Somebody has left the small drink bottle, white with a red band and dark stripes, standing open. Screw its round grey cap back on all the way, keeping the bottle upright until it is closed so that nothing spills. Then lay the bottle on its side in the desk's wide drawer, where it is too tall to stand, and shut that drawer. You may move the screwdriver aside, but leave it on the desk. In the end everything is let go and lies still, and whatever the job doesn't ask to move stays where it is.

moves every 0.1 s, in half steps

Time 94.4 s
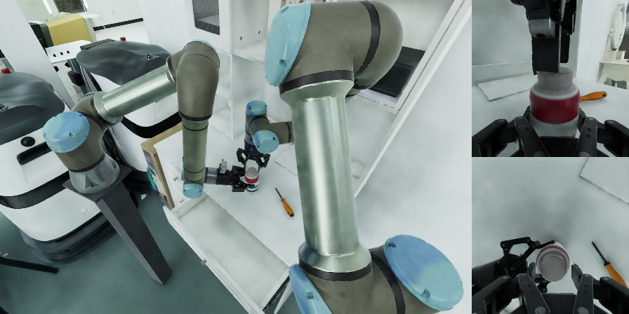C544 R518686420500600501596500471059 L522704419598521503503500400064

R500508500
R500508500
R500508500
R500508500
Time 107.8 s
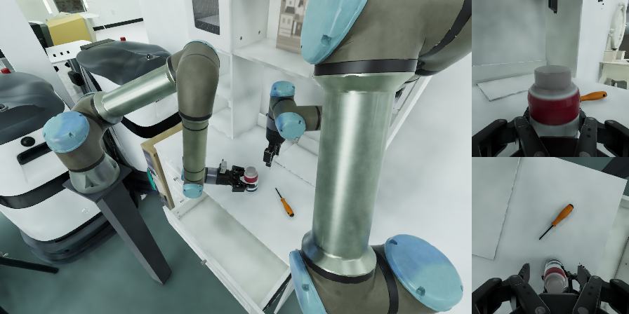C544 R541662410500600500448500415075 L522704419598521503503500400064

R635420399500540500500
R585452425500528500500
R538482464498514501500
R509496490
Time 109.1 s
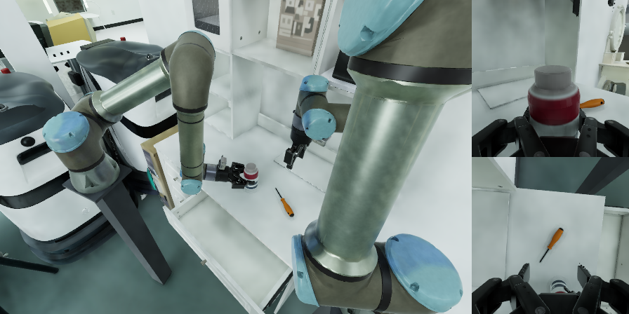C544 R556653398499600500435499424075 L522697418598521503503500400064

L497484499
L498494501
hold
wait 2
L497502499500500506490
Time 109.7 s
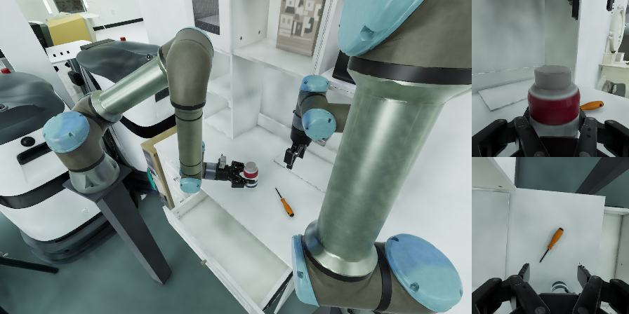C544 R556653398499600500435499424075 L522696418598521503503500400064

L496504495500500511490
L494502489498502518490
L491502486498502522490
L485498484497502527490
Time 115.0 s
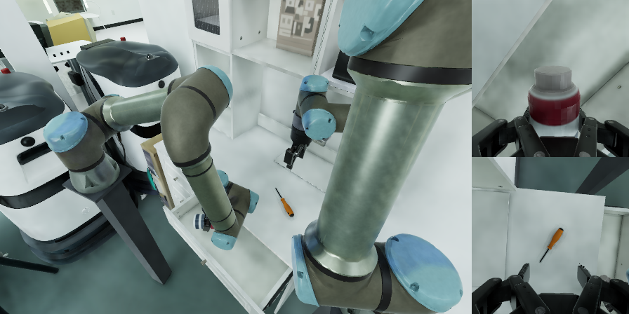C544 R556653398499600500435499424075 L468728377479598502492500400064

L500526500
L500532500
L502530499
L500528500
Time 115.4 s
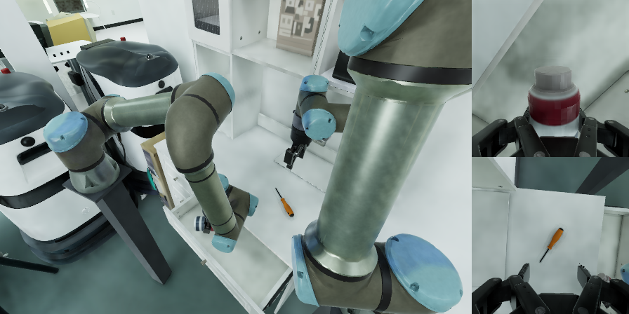C544 R556653398499600500435499424075 L468733377479598502492500400064

L500524500
L500522500
L502520499
L500518500
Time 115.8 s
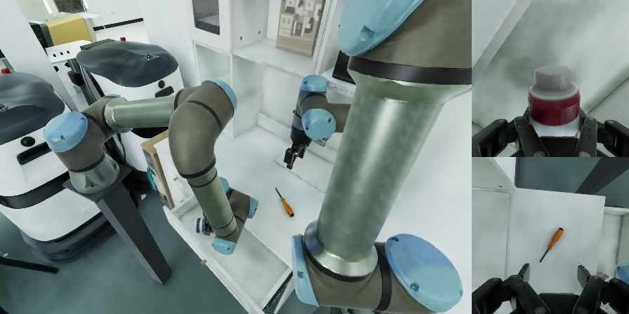C544 R556653398499600500435499424075 L468737377479598502492500400064

L500516500
L500512500
L502512499
L500510500
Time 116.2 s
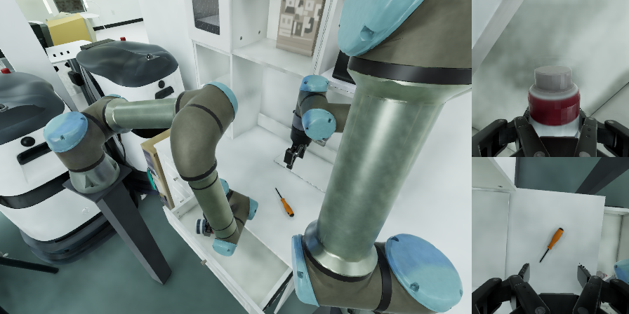C544 R556653398499600500435499424075 L468740377479598502492500400064

L500512500
L500510500
L500510500
L500508500
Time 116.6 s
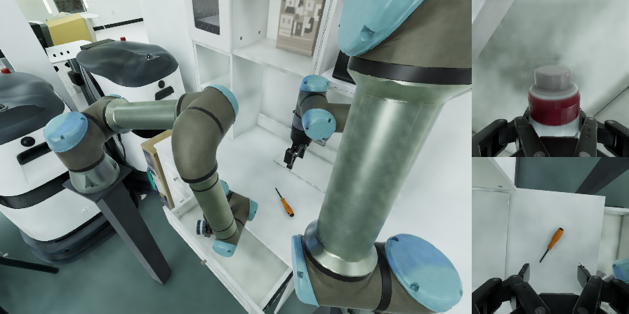C544 R556653398499600500435499424075 L468741377479598502492500400064

L500508500
L502508499
L502508499
L500506500
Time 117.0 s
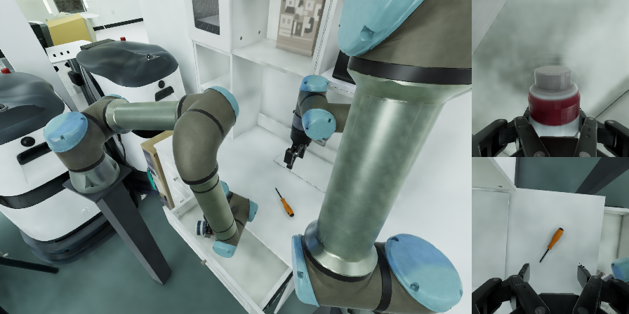C544 R556653398499600500435499424075 L468743377479598502492500400064

L500506500
L500506500
L500506500
L500506500
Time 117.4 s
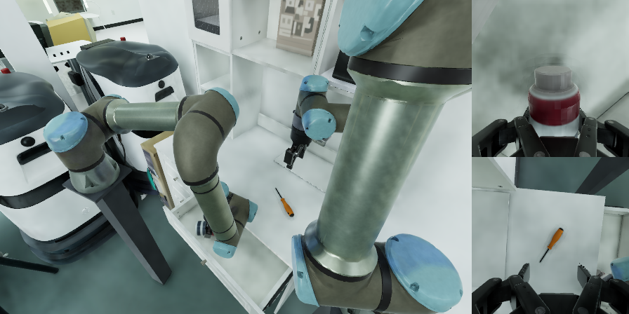C544 R556653398499600500435499424075 L468744377479598502492500400064

L500506500
L500506500
L500506500
L500506500
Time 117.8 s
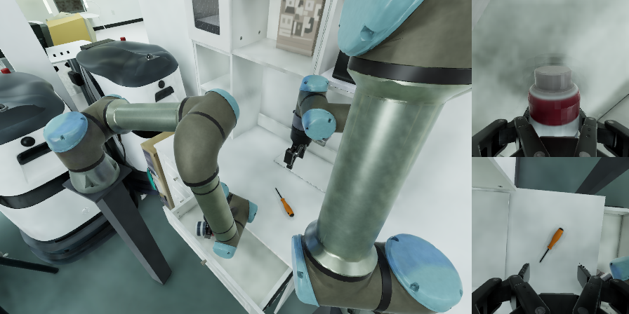C544 R556653398499600500435499424075 L468745377479598502492500400064

L500504500
hold
hold
hold
L500500500500500500514
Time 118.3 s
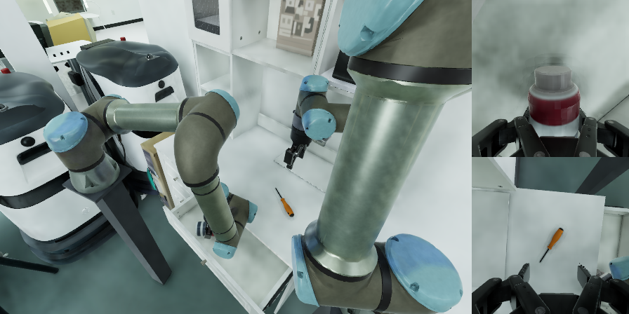C544 R556653398499600500435499424075 L468745377479598502492500400064

L500500500500500500511
L500500500500500500511
L500500500500500500509
hold
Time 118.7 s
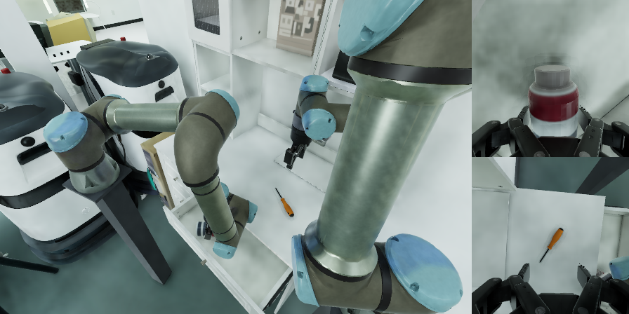C544 R556653398499600500435499424075 L468745377479598502492500400075

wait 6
L500488500
L500476500
L502466499
L504464499
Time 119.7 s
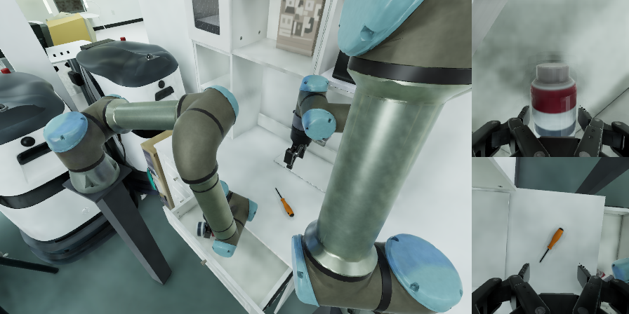C544 R556653398499600500435499424075 L468741377479598502492500400075

L504464499
L504464499
L504464499
L502464499
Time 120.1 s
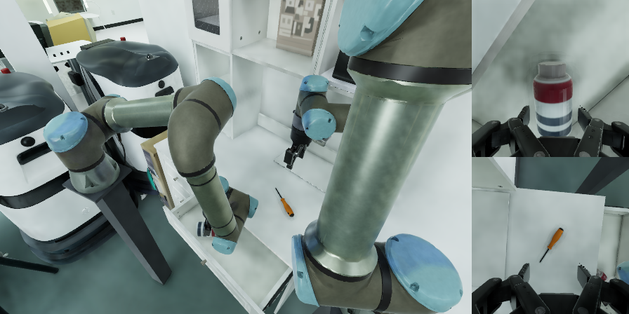C544 R556653398499600500435499424075 L468735377479598502492500400075

L502464499
L502464499
L502464499
L502464499
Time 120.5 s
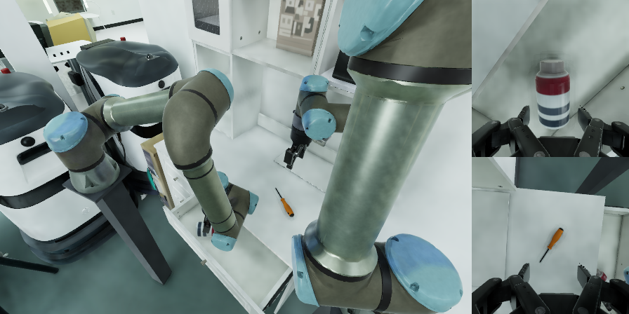C544 R556653398499600500435499424075 L468729377479598502492500400075

L502464499
L504464499
L504464499499500498460
L502464499499500498460
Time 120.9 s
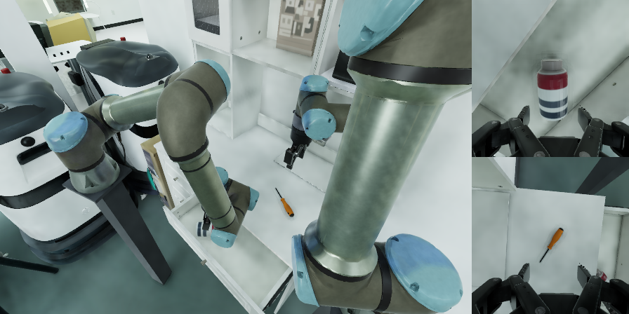C544 R556653398499600500435499424075 L468724377479598502492500400075

L502464499500500500460
L502464499500500500460
L502464499500500500460
L502464499499500498466
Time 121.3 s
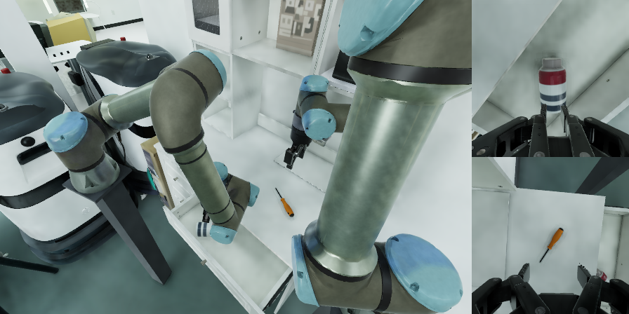C544 R556653398499600500435499424075 L468717377479598502492500400016

L502464499500500500476
L502464499500500500491
L502474499
L502486499
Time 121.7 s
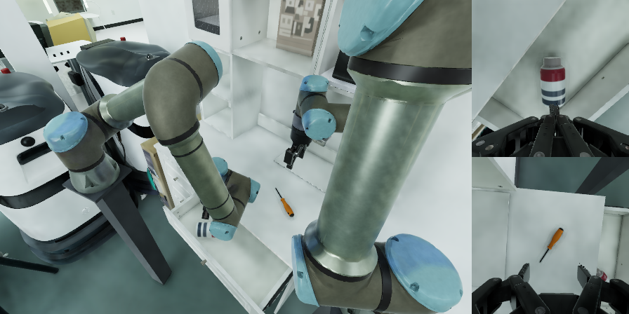C544 R556653398499600500435499424075 L468712377479598502492500400000

L502496499
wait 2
L502500495502500499500
L503506486510502498500
L505514473522504496500
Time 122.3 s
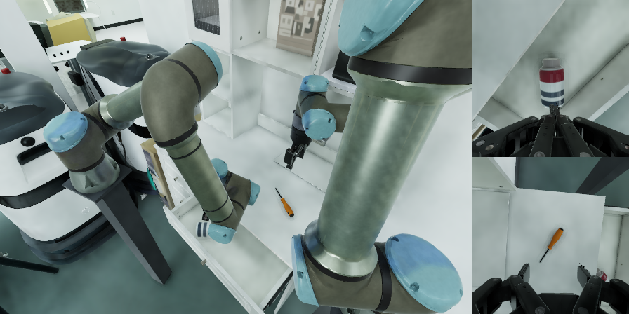C544 R556653398499600500435499424075 L468712375480598505492504400000

L505520457532506494500
L507522444538510488500
L510522432542512482500
L514520420545516472500
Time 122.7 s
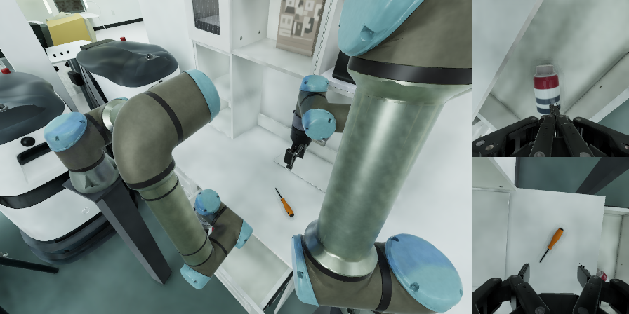C544 R556653398499600500435499424075 L470716364490595530487529405000

L516514406542516465500
L513506394537520456500
L510500387529522453500
L505496385522522451500
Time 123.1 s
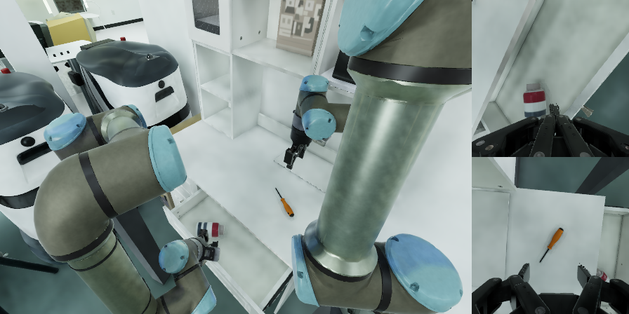C544 R556653398499600500435499424075 L473716345520585549487552416000

L499494389515522454500
L492492400508520459500
L492492422503518469500
L494496451501510480500
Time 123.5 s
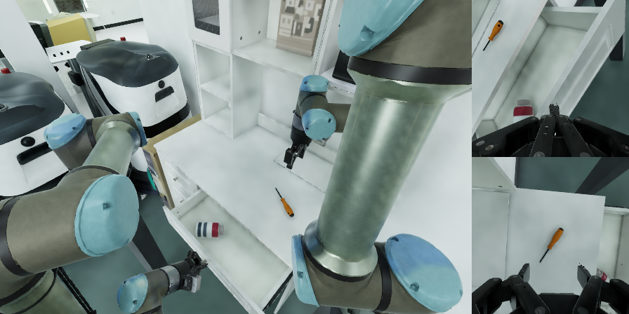C544 R556653398499600500435499424075 L472715327545574549491559419000

L497500480501504491500
L499502496
hold
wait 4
L503512503
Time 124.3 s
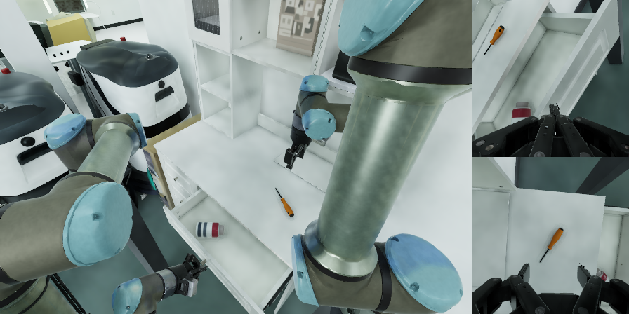C544 R556653398499600500435499424075 L471715326548573549492559420000

L504524505
L507532506
L504532505
L504524505
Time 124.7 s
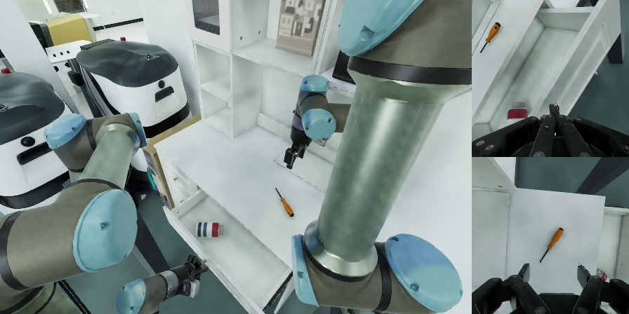C544 R556653398499600500435499424075 L472720327548573549492559420000

L506524504
L509526507
L509532507
L507532508
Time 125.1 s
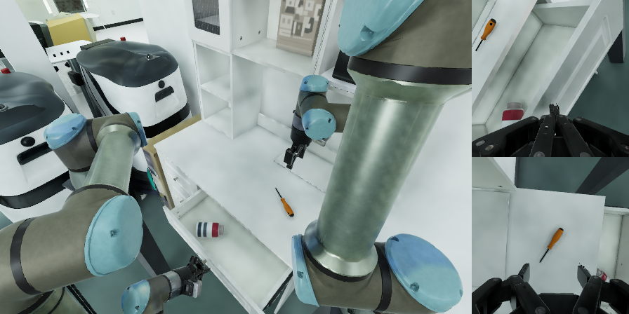C544 R556653398499600500435499424075 L474725328548573549492559420000

L507532508
L508532510
L508530510
L507524506
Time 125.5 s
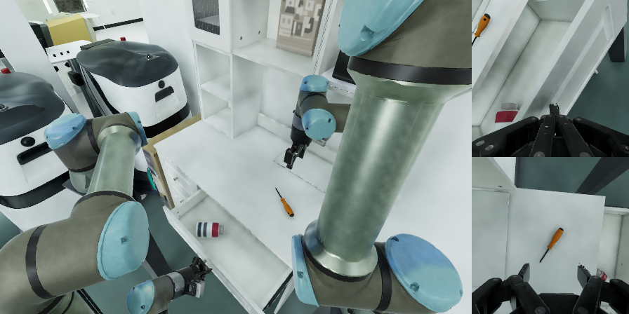C544 R556653398499600500435499424075 L475731329548573549492559420000

L511514511
L517508517
L524506523
L524506523
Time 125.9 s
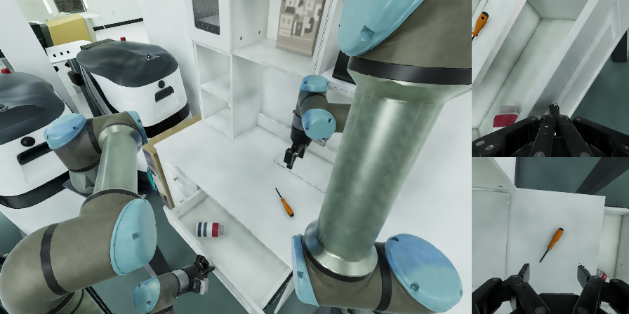C544 R556653398499600500435499424075 L477732332548573549492559420000

L524504525
L523504526
L523504526
L515504516
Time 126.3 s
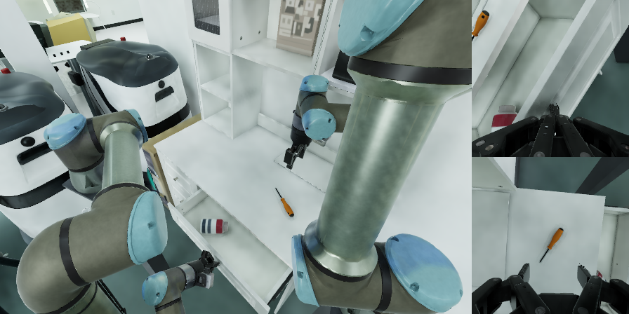C544 R556653398499600500435499424075 L482733337548573549492559420000

L516502515
L519500516
L524498525
L524498523
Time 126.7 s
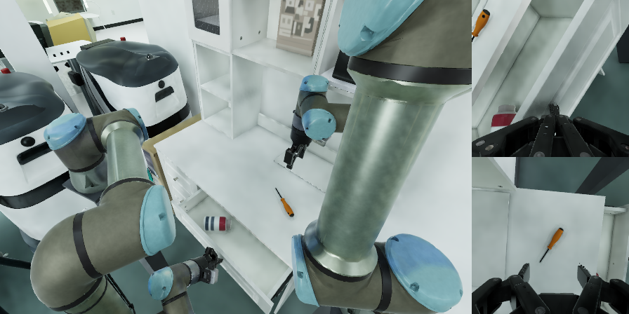C544 R556653398499600500435499424075 L485734340548573549492559420000

L525498520
L525498520
L525496520
L525496520
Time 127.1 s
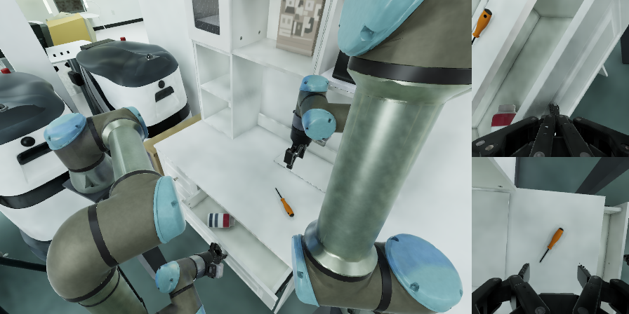C544 R556653398499600500435499424075 L489734345548573549492559420000

L525496520
L525498520
L525498520
L525498520
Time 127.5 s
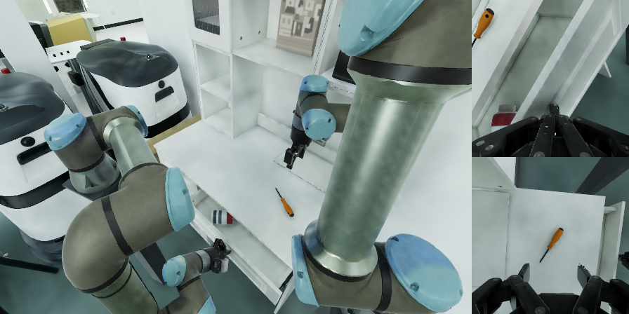C544 R556653398499600500435499424075 L493734349547573549492559420000

L527496520
L527496520
L527496522
L525496520
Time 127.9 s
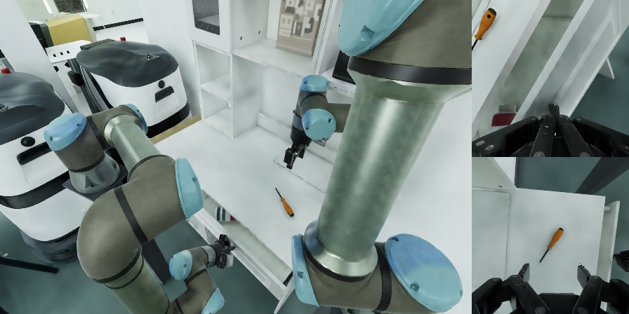C544 R556653398499600500435499424075 L497734353547573549492559420000

L525496520
L525498520
L527498522
L527498520
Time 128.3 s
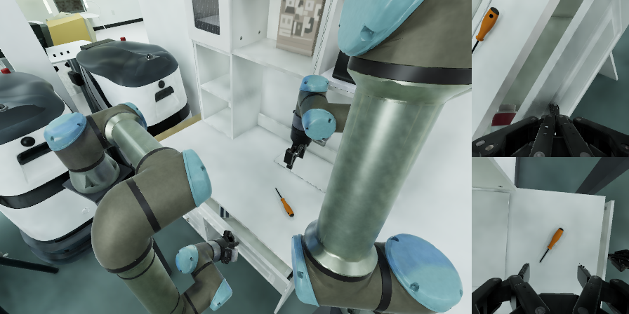C544 R556653398499600500435499424075 L501734357547573549492559420000

L524496519
L523496515
L520496514
L519496512
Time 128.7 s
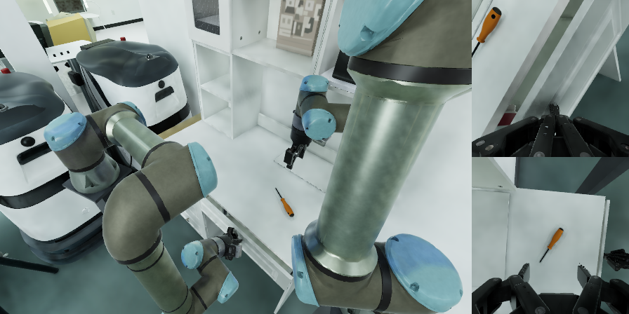C544 R556653398499600500435499424075 L505734361547573549492559420000

L518496513
L517496511
L511496507
L510496505
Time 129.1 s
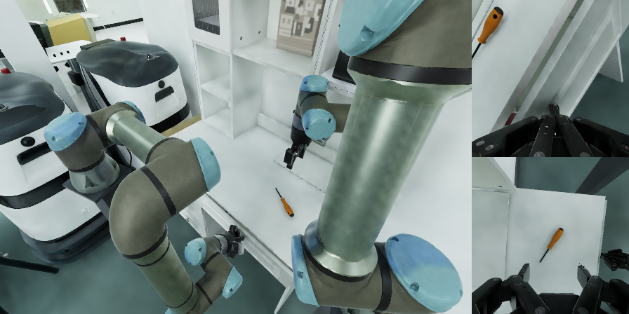C544 R556653398499600500435499424075 L507734363547573549492559420000

L511496507
L514496508
L513496506
L512498504
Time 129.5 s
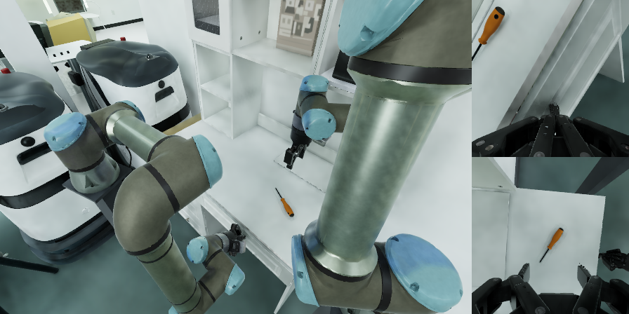C544 R556653398499600500435499424075 L508734364547573549492559420000

L510498505
L510496505
L508496503
L508496503
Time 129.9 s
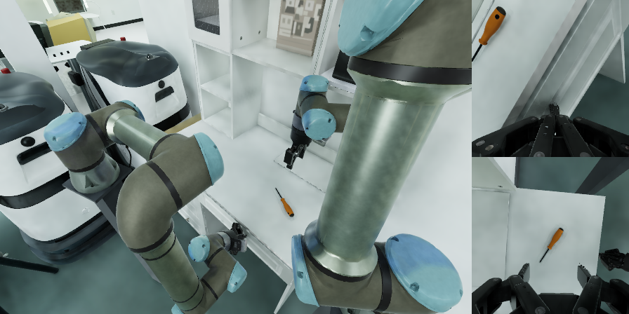C544 R556653398499600500435499424075 L509734365547573549492559420000

L507498502
L509496501
L509496501
L508496503
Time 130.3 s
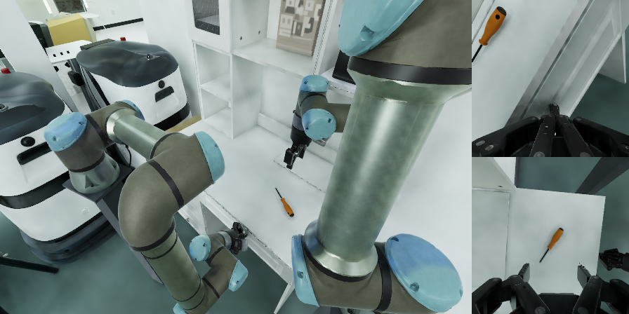C544 R556653398499600500435499424075 L510734366547573549492559420000

L507498502
L507496502
L507496502
L508496503
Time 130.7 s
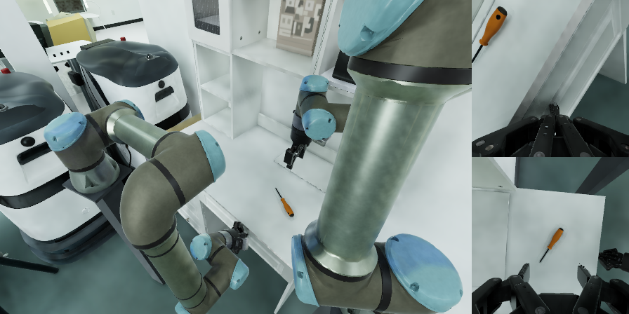C544 R556653398499600500435499424075 L511734367547573549492559420000

L508498503
L507498502
L506496500
L504496499
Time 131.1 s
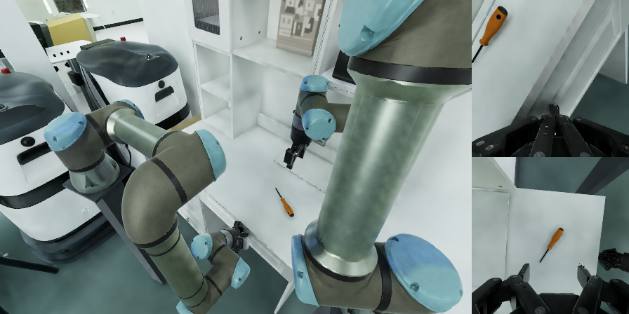C544 R556653398499600500435499424075 L511734367547573549492559420000

L504496499
L504498499
L504498499
L504498499
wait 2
L503498501
L503498503
L504498505
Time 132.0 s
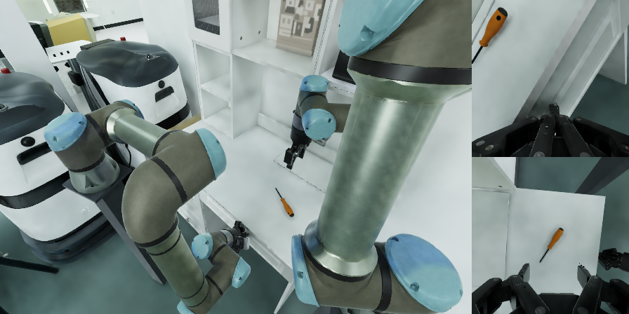C544 R556653398499600500435499424075 L512734367547573549491559420000

L504498505
L504498505
L504498505
L504498505
L504498505
L504498505
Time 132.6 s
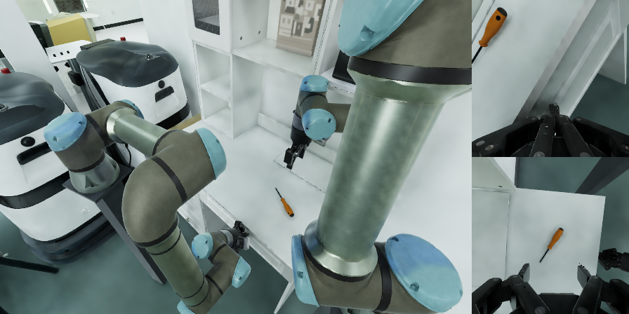C544 R556653398499600500435499424075 L512734367547573549491559420000

L504498505
L504498505
L504498505
L504498505
